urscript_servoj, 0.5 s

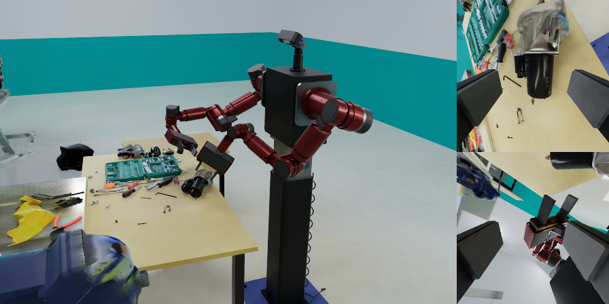R joints 155 -88 57 28 110 -81 -118, 488 -140 198, -7 98 -18, -86 -15 -48, 67. L joints -110 -116 149 -81 -1 78 59, 435 -34 121, 31 -50 -81, -74 40 -53, 73. Camera 941 1681 872, -32 -88 -34, -94 34 0
servoj([2.7028, -1.5353, 0.9935, 0.4962, 1.9170, -1.4152, -2.0670]) # right
rq_move(37) # right
servoj([-1.9182, -2.0270, 2.6063, -1.4215, -0.0232, 1.3559, 1.0370]) # left
rq_move(15) # left

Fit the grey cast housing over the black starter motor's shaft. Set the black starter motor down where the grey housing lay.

halt
